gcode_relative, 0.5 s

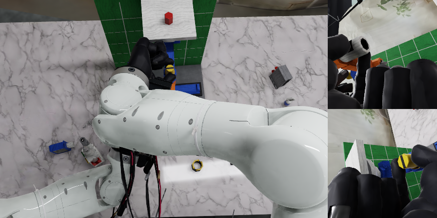R 492 -42 374, 2 -65 -76, -100 -5 2, 14, tips -10 -141 194, 1 -155 181, -30 -137 94, -13 -136 82, 2 -128 80. L 402 -44 272, 1 -95 32, 100 2 2, 21, tips -29 151 184, -20 170 179, -29 139 86, -18 136 76, 1 130 70. Camera 165 -24 1124, 29 0 -96, -2 -100 0

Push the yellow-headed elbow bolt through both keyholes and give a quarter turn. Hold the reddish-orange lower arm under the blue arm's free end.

T1 G91 G1 X-1.8 Y1.1 Z-0.3 A-0.9 B-0.3 C18.7 S0.0
T2 G91 G1 X0.6 Y-7.1 Z0.3 A-0.2 B0.0 C4.5 S0.0
